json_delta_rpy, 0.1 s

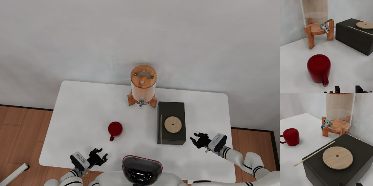R 296 -307 186, 53 57 -63, 73 -69 0, 28. L 206 205 153, 62 -52 -58, -65 -76 -2, 36. Camera -12 -7 1361, 44 1 -90, 1 -100 0

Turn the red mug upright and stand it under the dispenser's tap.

{"left": {"position": {"x": 9.5, "y": -2.4, "z": -9.9}, "rotation": {"roll": -1.1, "pitch": -1.7, "yaw": 3.1}, "grip": 0.58}}
